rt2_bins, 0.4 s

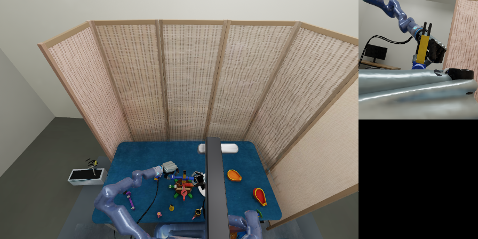R 428 2 193, -10 92 38, 98 1 22, 19, tips -33 85 129, -30 128 130, -28 83 92, -42 84 79, -72 97 93. L 421 149 219, -41 -21 -89, 65 -75 -12, 37, tips 18 79 125, 15 137 127, 15 85 84, 29 85 71, 58 99 87. Camera -56 73 1302, 70 4 -72, 5 -100 0

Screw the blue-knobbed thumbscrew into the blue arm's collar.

0 131 127 131 114 127 133 255 128 128 128 128 128 128 128 128 128 128 128 128 128 128 128 128 128 128 128 128 128 255 128 128 128 128 128 128 128 128 128 128 128 128 128 128 128
